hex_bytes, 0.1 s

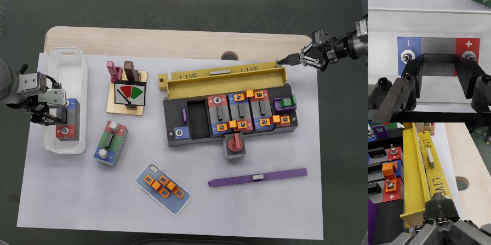R 251 1127 468, -85 52 -3, -3 1 100, 0. L -314 1150 332, 30 95 1, 4 -1 -100, 36. Camera 1230, 0 97 26, 100 0 0

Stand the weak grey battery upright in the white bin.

800800800800800800FFF7FD8017F6800800800FFF
